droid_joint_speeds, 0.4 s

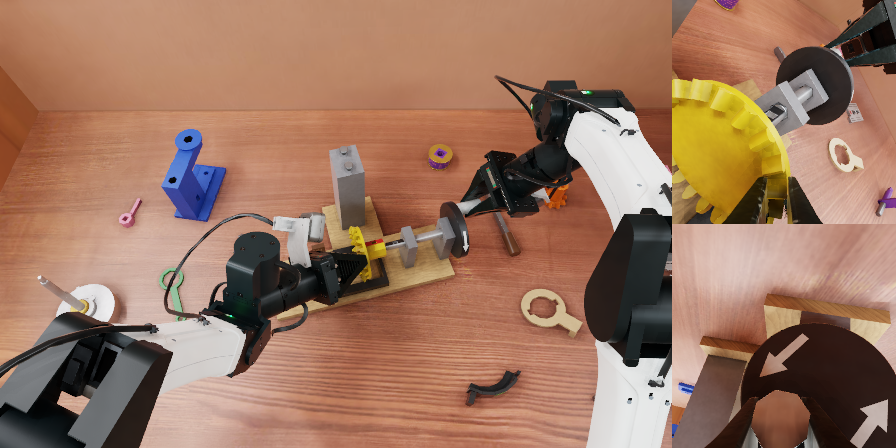R joints 0 135 118 -75 -35 70, 454 -153 109, -2 58 -82, -94 -28 -18, 21. L joints -20 99 31 43 34 -35, 348 32 117, 53 -77 -34, -39 -58 71, 9. Camera 54 8 754, 49 8 -87, 5 -100 -6

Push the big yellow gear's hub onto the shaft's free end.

[0.00, 0.00, 0.00, 0.00, 0.00, 0.00, 1.00, -0.04, 0.02, 0.02, 0.01, -0.03, -0.02, 1.00]
